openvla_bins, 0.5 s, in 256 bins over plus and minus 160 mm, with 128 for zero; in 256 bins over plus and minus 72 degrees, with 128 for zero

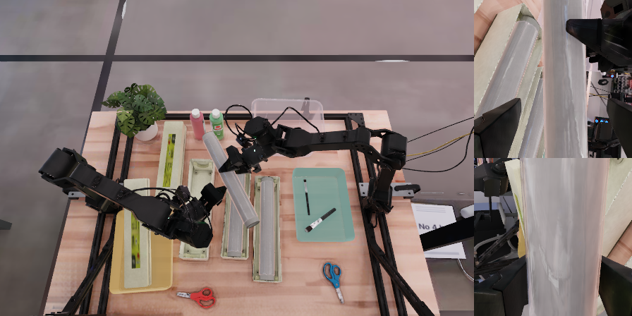R -35 43 939, -82 47 32, 45 19 87, 43. L -54 109 876, 60 -37 70, 47 -55 -69, 64. Camera 1025, 0 -43 -90

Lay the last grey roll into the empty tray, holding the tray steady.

128 127 128 128 128 128 0 136 120 135 128 129 127 203
